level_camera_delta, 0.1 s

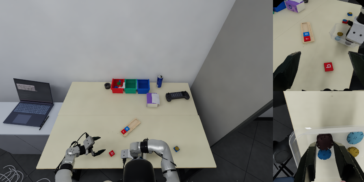R -8 1001 266, 0 100 3, 3 -3 100, 28. L -219 865 312, 79 42 45, 51 -2 -86, 83. Camera 1029, 0 76 65, 100 0 0

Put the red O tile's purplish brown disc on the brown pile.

R499508500500499500494 L500500500500500500501
